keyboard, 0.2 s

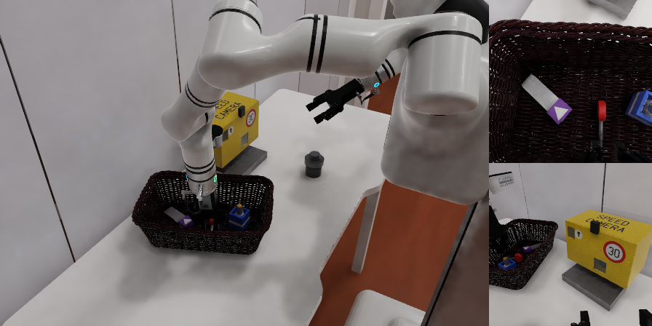R 192 571 1032, -84 53 -15, -18 0 98, 62. L -77 672 703, 4 98 20, 100 -3 -5, 22. Camera 731, 0 58 81, 100 0 0

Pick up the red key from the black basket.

L> f4 w3 x1
